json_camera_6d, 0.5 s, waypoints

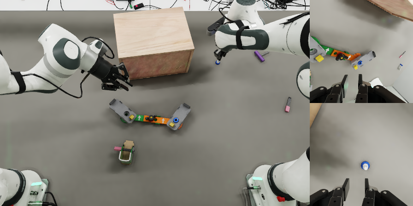R 338 -237 1131, 2 39 92, 77 -60 24, 32. L -110 -69 908, 67 44 59, 69 -66 -29, 23. Camera 1028, 2 -40 -92
{"right": {"position": [0.338, -0.237, 1.131], "rotation": [-0.640, -0.701, 0.315, 0.768, -0.596, 0.235], "gripper": 0.032}, "left": {"position": [-0.110, -0.069, 0.908], "rotation": [-0.264, -0.607, 0.750, 0.693, -0.660, -0.290], "gripper": 0.023}}

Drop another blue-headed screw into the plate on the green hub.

{"right": {"position": [0.345, -0.254, 1.146], "rotation": [-0.719, -0.642, 0.266, 0.695, -0.656, 0.294], "gripper": 0.032}, "left": {"position": [-0.110, -0.069, 0.908], "rotation": [-0.264, -0.605, 0.751, 0.691, -0.662, -0.290], "gripper": 0.023}}
